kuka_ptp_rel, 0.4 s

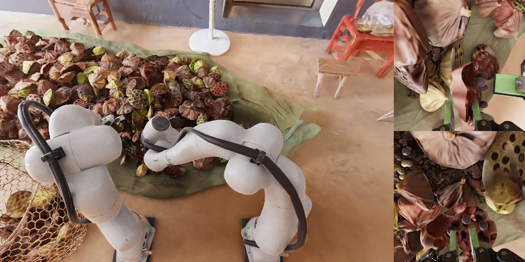R joints 46 20 12 -118 4 165 110, 376 289 186, 18 42 -89, -79 -48 -39, 18. L joints -44 7 71 -138 -39 104 65, 376 353 166, -15 -66 -74, -17 -72 68, 25. Camera -144 -5 1153, 54 1 -84, 2 -100 -1

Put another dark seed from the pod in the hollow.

R: PTP_REL {A1 -1.38, A2 -0.80, A3 2.70, A4 -2.13, A5 4.66, A6 1.64, A7 0.18}
R: GRIP(18.8)
L: GRIP(0.0)
